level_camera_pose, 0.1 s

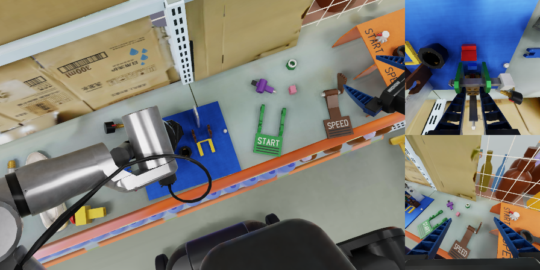R 362 679 267, -53 59 61, 75 0 66, 101. L -118 816 162, -8 97 25, -95 0 -31, 26. Camera 846, 0 98 19, 100 0 0
R590670317447559561575500566101 L470704290492597525405500469026

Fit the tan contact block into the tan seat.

L471705290492597521405500469000
